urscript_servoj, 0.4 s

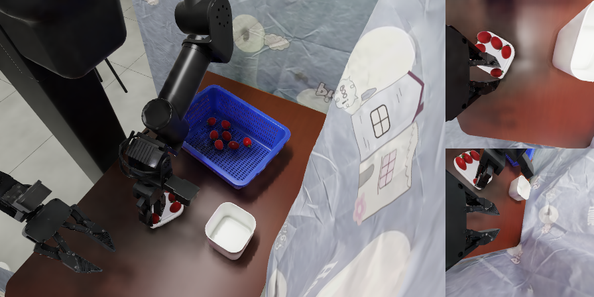R joints 66 -22 -1 -116 -10 -7 -9, 160 -300 184, 78 0 -63, 10 -99 12, 40. L joints -27 7 -96 -73 111 2 51, 135 -143 29, -1 -26 -96, 0 -96 26, 35. Camera 453 -306 803, -27 50 -82, 88 48 0
servoj([1.1452, -0.3893, -0.0128, -2.0216, -0.1764, -0.1238, -0.1583]) # right
rq_move(157) # right
servoj([-0.4678, 0.1196, -1.6788, -1.2788, 1.9329, 0.0402, 0.8914]) # left
rq_move(168) # left

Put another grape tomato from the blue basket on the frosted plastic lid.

servoj([-0.4837, 0.3711, -1.5584, -1.7450, 1.9355, 0.0997, 1.1784]) # left
rq_move(152) # left
